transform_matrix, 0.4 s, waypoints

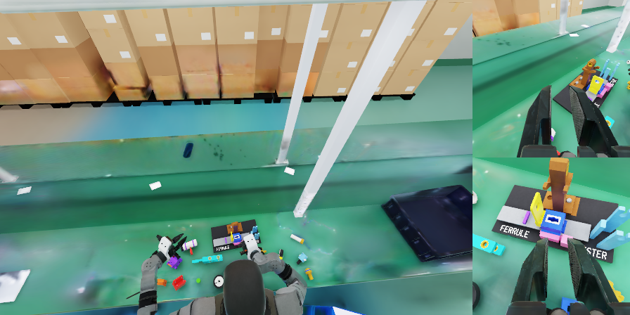R 264 -28 127, 70 33 -64, 38 -92 -7, 18. L 283 254 234, 74 -63 -23, -65 -76 0, 17. Camera -47 25 1129, 66 -4 -75, -7 -100 -1
right matrix: 0.608 0.383 0.695 0.264 0.197 -0.921 0.335 -0.028 0.769 -0.067 -0.636 0.127; gripper: 0.018
left matrix: 0.178 -0.652 0.737 0.283 -0.152 -0.758 -0.634 0.254 0.972 0.001 -0.234 0.234; gripper: 0.017

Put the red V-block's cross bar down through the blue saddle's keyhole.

right matrix: 0.578 0.231 0.782 0.295 0.046 -0.967 0.251 0.014 0.814 -0.109 -0.570 0.126
left matrix: 0.176 -0.654 0.736 0.283 -0.150 -0.757 -0.636 0.254 0.973 0.002 -0.232 0.234
